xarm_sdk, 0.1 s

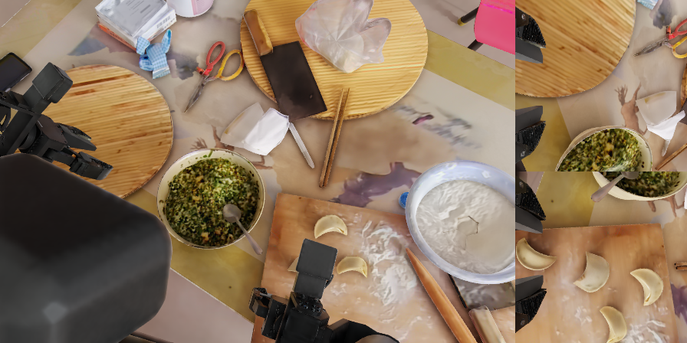R 225 -149 88, 37 12 -92, 1 -99 -13, 51. L 383 258 120, 30 -41 -86, -58 -80 18, 52. Camera 52 -149 995, 40 11 -91, 28 -96 0
right.set_servo_cartesian([225.3, -149.4, 88.2, -172.1, -21.7, -2.5])
right.set_gripper_position(525)
left.set_servo_cartesian([382.8, 257.8, 119.9, 168.4, -28.3, -30.3])
left.set_gripper_position(533)

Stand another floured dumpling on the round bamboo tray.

right.set_servo_cartesian([228.8, -151.3, 89.0, -172.7, -22.3, 1.6])
right.set_gripper_position(539)
left.set_servo_cartesian([379.7, 232.0, 129.6, 167.2, -27.8, -31.5])
left.set_gripper_position(539)
